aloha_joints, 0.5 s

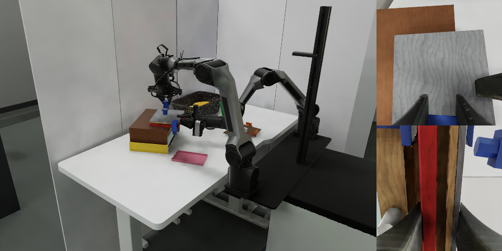R joints 56 139 -78 28 -61 -105, 416 129 123, 86 50 1, -1 -1 100, 26. L joints -3 108 -97 -28 64 72, 449 173 213, 28 -48 -83, -89 -46 -4, 21. Camera -441 1112 636, 59 -71 -38, -77 -64 1
[-0.055, 1.889, -1.694, -0.488, 1.111, 1.255, 0.21, 0.976, 2.420, -1.356, 0.486, -1.059, -1.826, 0.26]

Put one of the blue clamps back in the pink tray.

[0.021, 1.608, -1.320, -0.540, 1.013, 1.273, 0.10, 0.981, 2.420, -1.355, 0.496, -1.053, -1.826, 0.00]
